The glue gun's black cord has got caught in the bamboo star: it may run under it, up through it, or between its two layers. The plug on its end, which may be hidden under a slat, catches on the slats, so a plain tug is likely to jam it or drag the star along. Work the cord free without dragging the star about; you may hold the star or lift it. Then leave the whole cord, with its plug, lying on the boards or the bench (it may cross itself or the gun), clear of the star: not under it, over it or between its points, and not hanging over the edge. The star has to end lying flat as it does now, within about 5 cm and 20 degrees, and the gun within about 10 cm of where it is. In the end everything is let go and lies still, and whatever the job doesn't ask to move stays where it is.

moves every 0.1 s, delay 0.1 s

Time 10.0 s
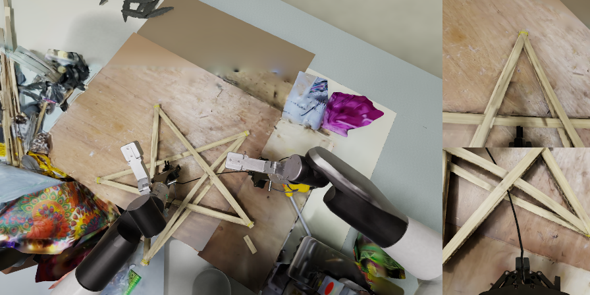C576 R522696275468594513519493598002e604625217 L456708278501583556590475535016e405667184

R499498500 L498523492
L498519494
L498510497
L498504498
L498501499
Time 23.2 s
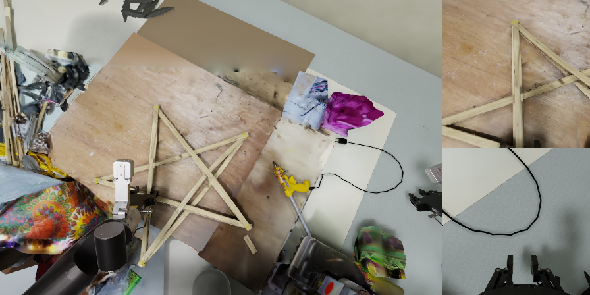C576 R659702260511590542588472538025e623601171 L441699262501585552600500499041e383651176

hold
hold
hold
hold
hold
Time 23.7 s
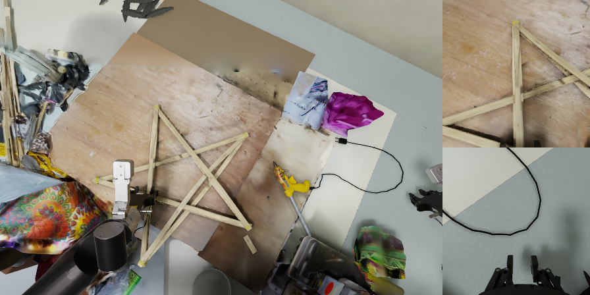C576 R659702260511590542588472538025e623601171 L441699262501585552600500499041e383651176

hold
hold
hold
hold
hold
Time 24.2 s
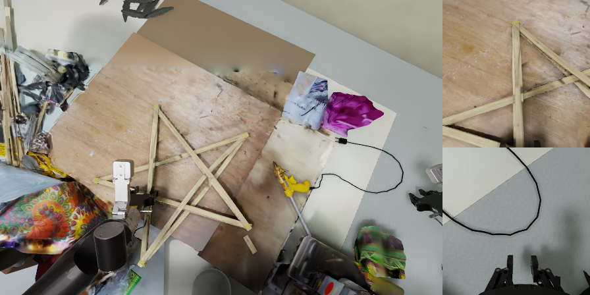C576 R659702260511590542588472538025e623601171 L441699262501585552600500499041e383651176

done
